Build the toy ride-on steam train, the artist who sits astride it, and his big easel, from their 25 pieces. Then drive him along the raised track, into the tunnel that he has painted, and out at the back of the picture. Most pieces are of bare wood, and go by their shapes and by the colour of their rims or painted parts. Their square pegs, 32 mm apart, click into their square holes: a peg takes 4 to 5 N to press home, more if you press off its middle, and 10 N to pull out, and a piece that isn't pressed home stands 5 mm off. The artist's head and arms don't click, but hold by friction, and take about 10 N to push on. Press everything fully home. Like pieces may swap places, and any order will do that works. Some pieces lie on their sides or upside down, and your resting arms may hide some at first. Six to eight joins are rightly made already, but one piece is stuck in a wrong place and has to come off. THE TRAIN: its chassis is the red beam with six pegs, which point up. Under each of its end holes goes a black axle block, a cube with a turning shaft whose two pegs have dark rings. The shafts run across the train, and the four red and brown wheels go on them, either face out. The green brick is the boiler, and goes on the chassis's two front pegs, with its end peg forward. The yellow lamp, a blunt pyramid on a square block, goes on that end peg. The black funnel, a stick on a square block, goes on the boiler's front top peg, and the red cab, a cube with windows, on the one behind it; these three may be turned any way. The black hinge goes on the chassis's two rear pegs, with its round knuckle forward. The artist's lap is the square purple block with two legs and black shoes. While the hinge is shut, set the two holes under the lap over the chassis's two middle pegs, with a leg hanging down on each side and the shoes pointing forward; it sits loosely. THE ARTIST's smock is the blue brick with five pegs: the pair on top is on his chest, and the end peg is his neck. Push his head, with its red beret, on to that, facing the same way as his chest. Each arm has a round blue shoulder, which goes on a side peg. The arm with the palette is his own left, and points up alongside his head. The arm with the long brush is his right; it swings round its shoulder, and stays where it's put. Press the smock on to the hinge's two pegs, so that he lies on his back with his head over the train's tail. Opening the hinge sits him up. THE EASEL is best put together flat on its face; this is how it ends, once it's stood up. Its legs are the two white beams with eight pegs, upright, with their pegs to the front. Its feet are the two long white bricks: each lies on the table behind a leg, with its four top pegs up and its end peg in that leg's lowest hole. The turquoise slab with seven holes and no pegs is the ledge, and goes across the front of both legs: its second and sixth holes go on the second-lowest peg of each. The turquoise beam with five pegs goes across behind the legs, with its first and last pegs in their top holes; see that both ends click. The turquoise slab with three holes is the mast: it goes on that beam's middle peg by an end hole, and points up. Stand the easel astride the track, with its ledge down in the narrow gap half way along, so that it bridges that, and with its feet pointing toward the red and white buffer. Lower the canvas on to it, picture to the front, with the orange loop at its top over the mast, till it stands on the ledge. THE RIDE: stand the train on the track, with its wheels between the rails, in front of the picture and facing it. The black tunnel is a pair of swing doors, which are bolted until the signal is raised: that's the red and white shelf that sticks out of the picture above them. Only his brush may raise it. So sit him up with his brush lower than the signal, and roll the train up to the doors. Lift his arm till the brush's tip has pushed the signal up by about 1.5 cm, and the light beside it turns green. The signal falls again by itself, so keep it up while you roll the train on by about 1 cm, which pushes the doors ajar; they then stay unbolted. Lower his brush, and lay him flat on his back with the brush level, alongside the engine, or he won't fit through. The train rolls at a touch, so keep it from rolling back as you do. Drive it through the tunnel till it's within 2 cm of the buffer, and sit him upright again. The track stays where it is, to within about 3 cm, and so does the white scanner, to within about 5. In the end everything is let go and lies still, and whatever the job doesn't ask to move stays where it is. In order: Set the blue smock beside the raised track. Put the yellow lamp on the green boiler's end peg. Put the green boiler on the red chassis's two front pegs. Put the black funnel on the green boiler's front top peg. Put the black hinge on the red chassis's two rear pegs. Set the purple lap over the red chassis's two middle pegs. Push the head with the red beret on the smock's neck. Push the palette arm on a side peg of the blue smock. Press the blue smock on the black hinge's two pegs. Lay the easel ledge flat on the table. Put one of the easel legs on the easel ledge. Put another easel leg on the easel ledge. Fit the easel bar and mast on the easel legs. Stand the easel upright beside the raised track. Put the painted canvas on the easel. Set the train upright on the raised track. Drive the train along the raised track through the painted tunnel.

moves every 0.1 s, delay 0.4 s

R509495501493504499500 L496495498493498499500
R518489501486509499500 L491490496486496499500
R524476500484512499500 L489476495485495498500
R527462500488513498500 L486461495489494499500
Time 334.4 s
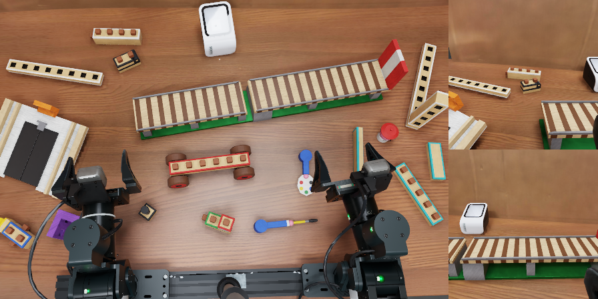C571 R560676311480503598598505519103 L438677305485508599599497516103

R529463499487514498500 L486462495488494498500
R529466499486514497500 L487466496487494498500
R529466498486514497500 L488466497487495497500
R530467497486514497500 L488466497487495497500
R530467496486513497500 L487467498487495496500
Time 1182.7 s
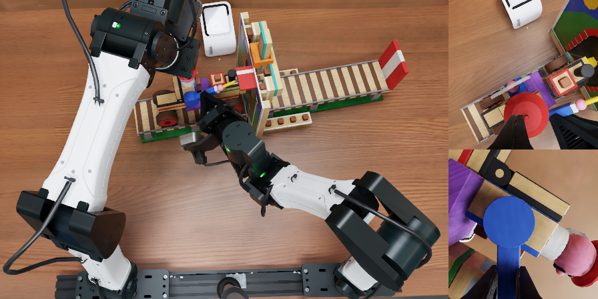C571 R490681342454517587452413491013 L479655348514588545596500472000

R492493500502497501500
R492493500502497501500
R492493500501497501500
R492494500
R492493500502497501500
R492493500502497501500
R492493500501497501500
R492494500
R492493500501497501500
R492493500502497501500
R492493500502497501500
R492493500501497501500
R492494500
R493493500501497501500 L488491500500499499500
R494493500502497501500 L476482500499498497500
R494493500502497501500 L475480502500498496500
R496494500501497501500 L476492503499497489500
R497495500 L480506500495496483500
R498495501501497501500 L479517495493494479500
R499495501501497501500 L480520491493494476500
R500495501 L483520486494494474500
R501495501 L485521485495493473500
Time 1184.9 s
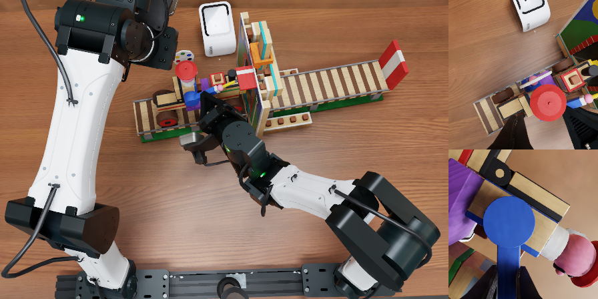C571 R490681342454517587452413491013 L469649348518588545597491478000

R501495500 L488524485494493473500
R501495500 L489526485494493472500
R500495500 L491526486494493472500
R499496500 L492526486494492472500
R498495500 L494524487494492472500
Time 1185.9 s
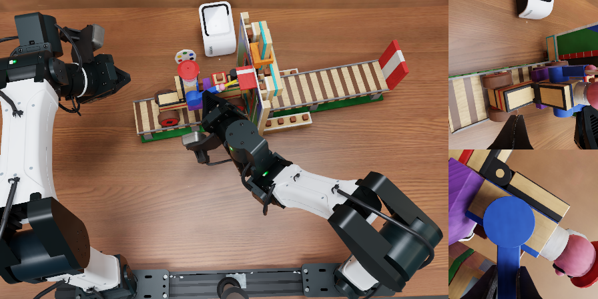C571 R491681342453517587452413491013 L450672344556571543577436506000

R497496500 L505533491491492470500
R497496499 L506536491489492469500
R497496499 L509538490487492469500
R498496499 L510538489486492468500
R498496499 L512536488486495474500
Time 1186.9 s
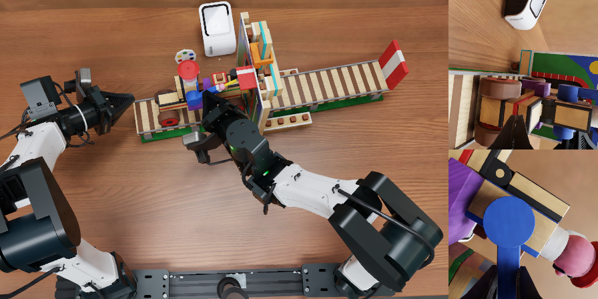C571 R491681342452517586452413491013 L449693344576535555527406521000

R498496499 L517516491494502494500
R498497500 L515516490494502495500
R498497500 L514515490494501495500
R499497500 L514513491494501496500
R499497500 L515513491494501496500
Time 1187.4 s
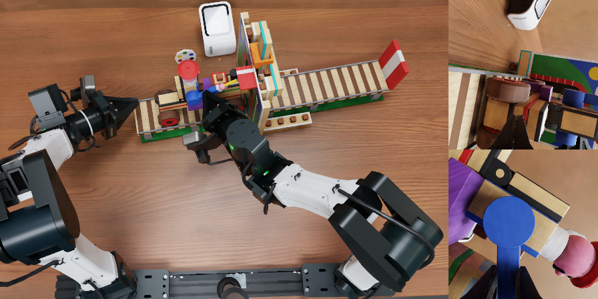C571 R491681342452517586452413491013 L451696344576531556522405524000

R499497500 L515513491494501497500
R499497500 L511513491494500498500
R499497500 L508513491494500498500
R499497500 L505512492495499499500
R499497500 L505512492496500499500
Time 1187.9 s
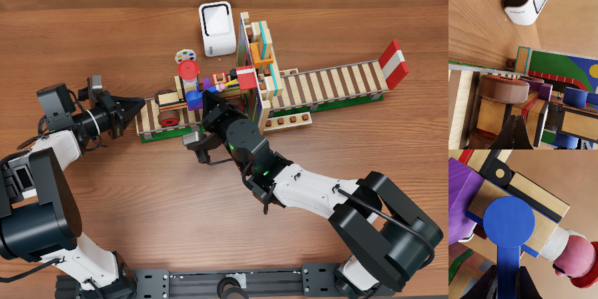C571 R491681342452517586452413491013 L454696345578530555520405524000

R499497500 L505512491496500499500
R499497500 L505512491497500499500
R499497500 L505512491497500499500
R499497500 L505512491496500499500
R499497500 L505512491496500499500
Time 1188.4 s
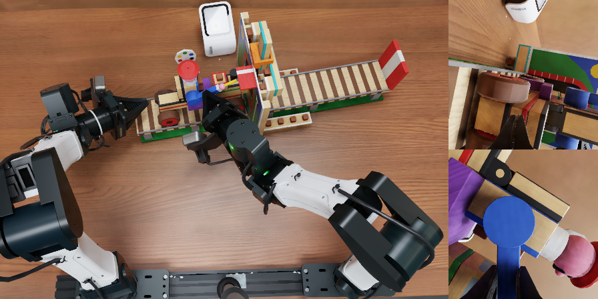C571 R491681342452517586452413491013 L455697345578530555519405526000

R499497500 L505511492496500499500
R499497500 L505511492496500499500
R499498500 L505511491496500499500
R499498500 L505511492496500499500
R499498500 L505511492496500499500
R499498500 L505511491496500499500
R499498500 L505511492496500499500
R499498500 L505512492496500499500
R499498500 L505511492496500499500
R499498500 L505511492496500499500
R499498500 L505512491496500499500
R499498500 L505511491496500499500
R499498500 L505511492496500499500
R499498500 L505511492496500499500
R499498500 L505511491496500499500
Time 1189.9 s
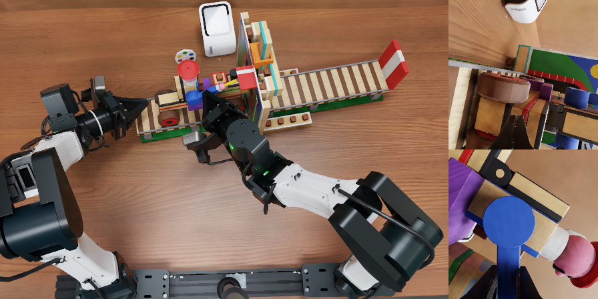C571 R491681342452517586452413491013 L455697345578530555519405526000

R499498500 L505511492496500499500
R499498500 L508512492496500499500
R499498500 L511512493496500499500
R499498500 L512512492496500499500
L513512492495500499500
L512512492495500499500
L511511493496500499500
L508511492496500499500
L506512492495499499500
L505512491495499499500
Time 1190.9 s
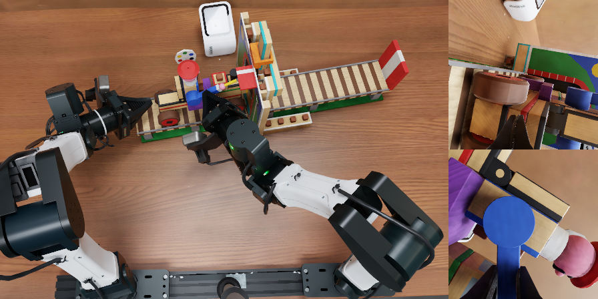C571 R491681342452517586452413491013 L458697345578530554519405525000

L505511491496500499500
L505511491496500499500
L505510492497500499500
L505510492497500499500
L505511491496500499500
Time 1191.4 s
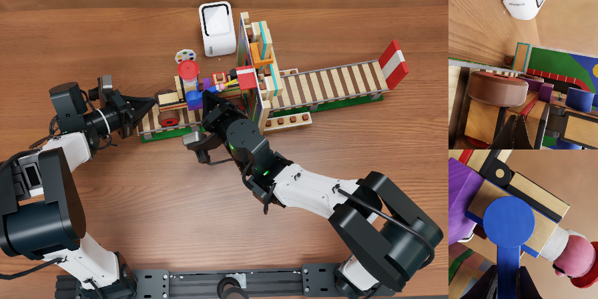C571 R491681342452517586452413491013 L459697345578530554518405526000

L505511491496500499500
L505511491496500499500
L505511491496500499500
L505511491496500499500
L505511491496500500500
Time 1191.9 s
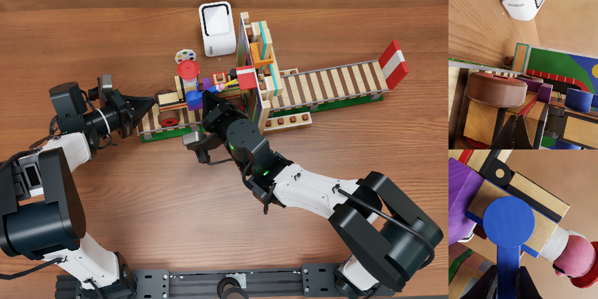C571 R491681342452517586452413491013 L459697345578530555518405526000

L505511491496500500500
L504509493
L503507494
L503507494
L503507494
L503507494
L503507494
L503507494
L503507494
L502505495
L501503497
hold
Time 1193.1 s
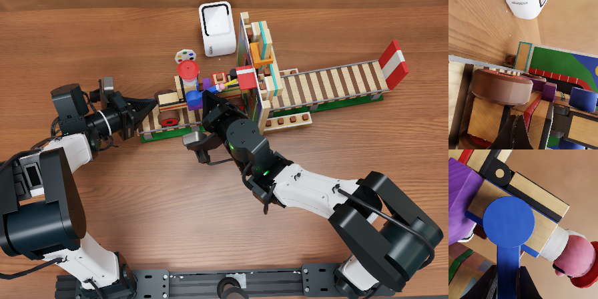C571 R491681342452517586452413491013 L460699344578531554518406528000

hold
hold
hold
hold
hold
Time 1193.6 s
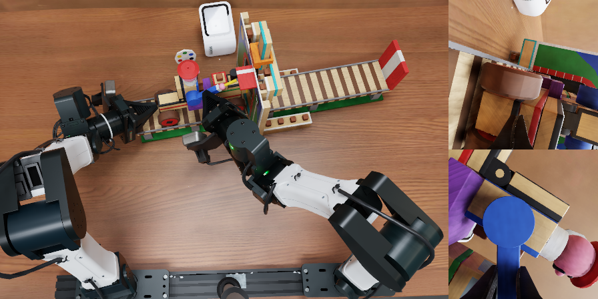C571 R491681342452517586452413490013 L460700343578532554518406530000

hold
R500501500500500502500 L503499501
R501503500499500504500 L506499502
R501507499497500506500 L506499502
R501511498496499507500 L506499501
R496511496496497506500 L505499501
R492512493496496504500 L504499501
R488512490495494503500 L504499501
R485510489495493503500 L504499501
R480508487496491504500 L503499501
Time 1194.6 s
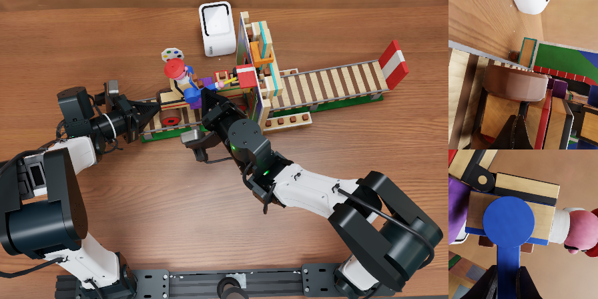C571 R491678342450512586459410489013 L462700343578532554519406529000

R476506485496490504500 L503498501
R472508484495490509500 L502498501
R469511484493491515500 L502498501
R468515485491492518500 L502498501
R470518486490492518500 L502497500
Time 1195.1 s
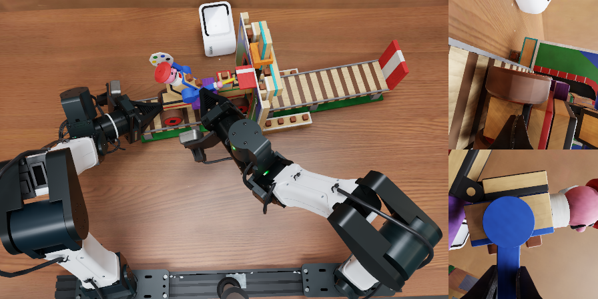C571 R489677341448512584462408489013 L463700344578532554519406530000

R470520486490493517500 L503497500
R470521485490493517500 L503497500
R471523485490492518500 L504496499501502498500
R472525485490492518500 L505495498501503497500
R474524485491491512500 L505495498501503497500
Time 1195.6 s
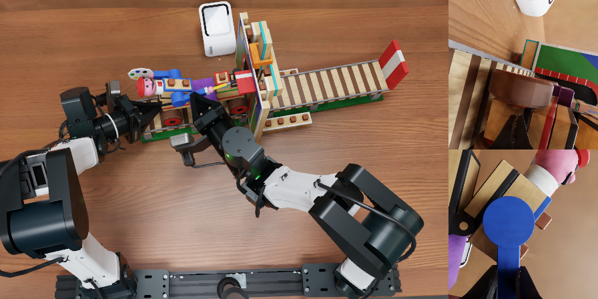C571 R484680340445505583480402493013 L462701344577534555519407530000

R476522485492491506500 L506495497501504496500
R479519485494490502500 L506494497501504496500
R479518484495490500500 L507494497501504496500
R478519483495489499500 L507494496501504496500
R478520483495489498500 L507494496501505496500
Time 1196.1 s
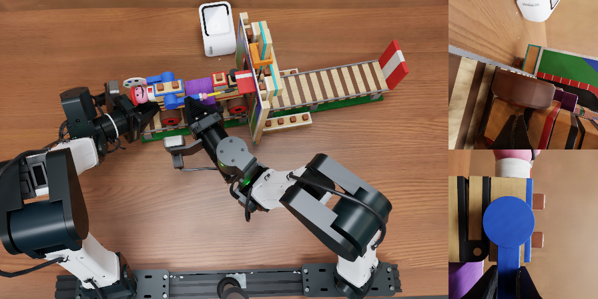C571 R481683340446499584499400498013 L462701345575535556520407531000

R483517487496492499500 L507494496501505496500
R487514490496494500500 L507493497501505496500
R490513493496496501500 L507494497501505496500
R492511495497497501500 L507493497501505496500
R493510496497498501500 L507494497501505496500
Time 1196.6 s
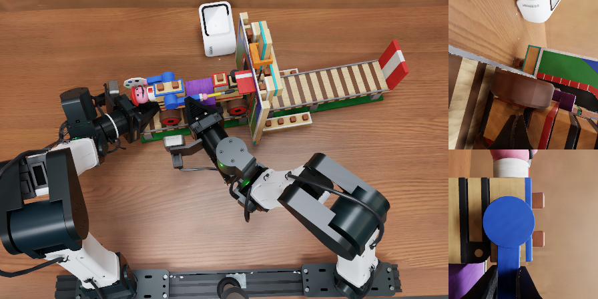C571 R481684340446499584500400499013 L462701345575535557520407531000

R494508497497498501500 L507494497501505496500
R496507498498499502500 L507494497501505496500
R497505500498500502500 L507494497501505496500
R498505501498501502500 L507494497501505496500
R497505500498500502500 L506494497501504497500
R496506499 L505495498501503498500
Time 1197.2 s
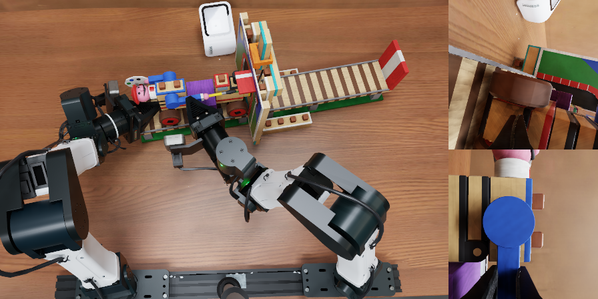C571 R481684340447499585500400499013 L462701345575534557520407531000

R496506499 L504496498501503498500
R496506499 L504496499501503498500
R496506499 L504496499501503498500
R495506499 L504496499501502498500
R495506499 L504496499501502498500
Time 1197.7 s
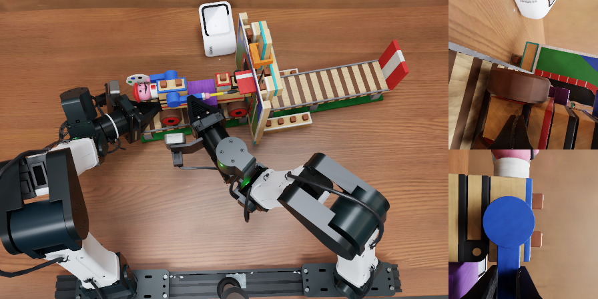C571 R482683341449498586501400499013 L462701344576533555519407530000

R495506499 L504497499
R495507498 L504498498
R495507498 L503498498
R495507498 L504498498
R495507498 L504498498
R495507498 L503498498
R495507498 L503498498
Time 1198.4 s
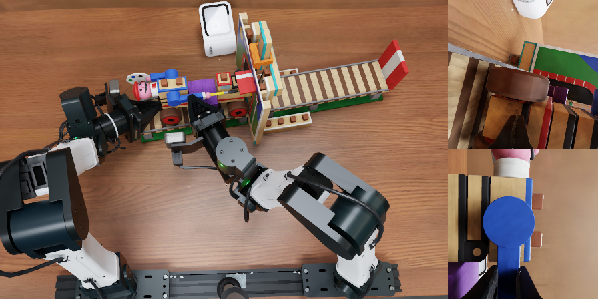C571 R482683341450498586503400499013 L462700344577532555518406529000

R495507498 L504498498
R495506498 L503498498
R495505497 L503498498
R496504497 L503498498
R496504497 L503499498
R496504497 L503499499
R496503497 L501498498
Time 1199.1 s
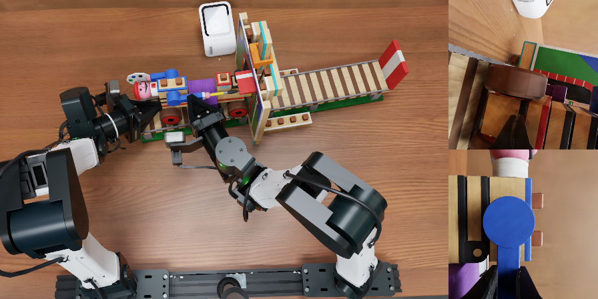C571 R482684341450498586503400500013 L463700344577532555518406529000

R496503497 L499498497
R496502497 L497498496
R496502497 L495498496499502499500
R496501498500499500500 L495498497
R496501498 L496496500
R497501499500500500524 L497496501
R497501499500500499524 L497496501
R499505498499500498514 L496496502
R503512498497501497500 L495497503
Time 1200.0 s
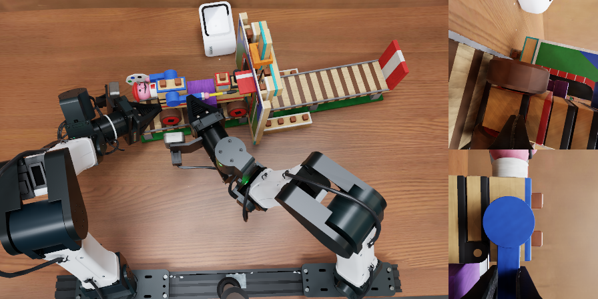C571 R481684341449498586503400500013 L462701343578532553517407531000

R504512498497501497500 L495497503
R504512498497501496500 L495497503
R504512498497501496500 L495497503
R504512498497501496500 L495497503
R509513489497501496500 L495497503
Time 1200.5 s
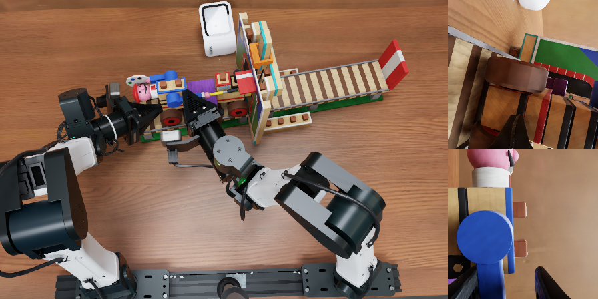C571 R480681341448495585506400498036 L463700342579531552517406531000

R515513480497501496500 L495497503
R520514471497501496500 L496497504
R525513468497502496500 L497497504
R532520475494510494494 L497497504
R538529482492517493494 L497497504
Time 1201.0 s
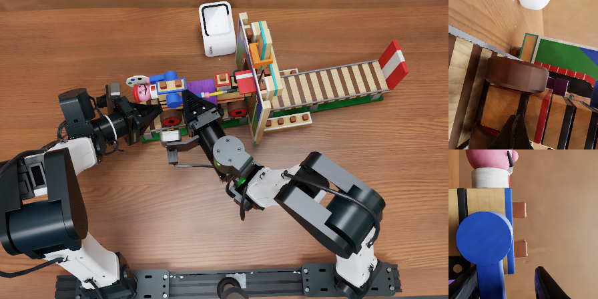C571 R479681340447494585507400498036 L463701342579532552517406531000

R543535488490523492488 L497497504
R548539492489526491488 L497497504
R551539496489528491488 L497497504
R552537498490528491489 L497497503
R551535500490527492491 L497499502
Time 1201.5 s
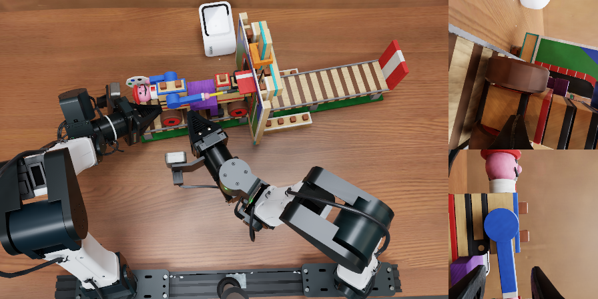C571 R484684329451498587506400501027 L463701342579532552517406531000

R548533500491525492493 L498500502
R543528499493522493495 L498500502
R534520498496516495500 L498500502
R529517499497513495500 L498500502
R527519500496512493500 L498500502
